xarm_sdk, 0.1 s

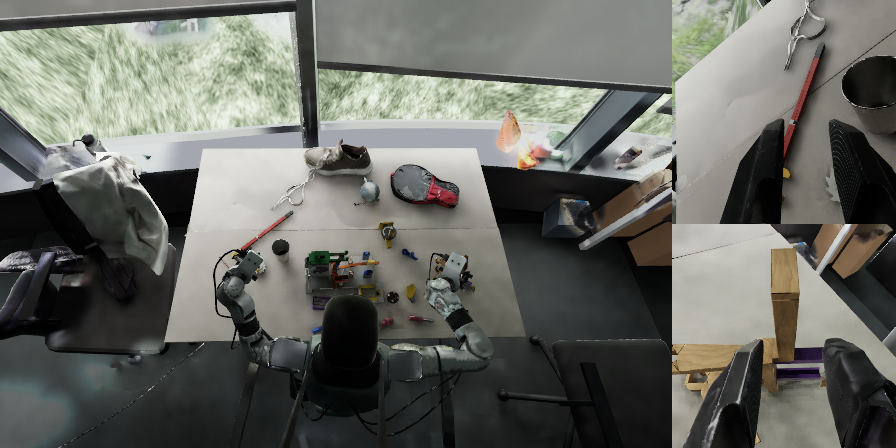R 308 -355 125, 61 -64 -46, -56 -76 33, 33. L 303 300 153, 89 -14 -43, -36 -81 -47, 24. Camera -92 37 1154, 46 1 -89, 7 -100 2
right.set_servo_cartesian([307.6, -355.3, 124.8, 144.8, -55.5, -5.9])
right.set_gripper_position(339)
left.set_servo_cartesian([302.9, 299.8, 153.4, -132.8, -50.2, -63.4])
left.set_gripper_position(247)

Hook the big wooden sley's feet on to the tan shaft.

right.set_servo_cartesian([307.5, -353.3, 121.8, 145.1, -55.1, -6.0])
right.set_gripper_position(338)
left.set_servo_cartesian([302.8, 299.7, 153.1, -132.7, -50.2, -63.5])
left.set_gripper_position(250)
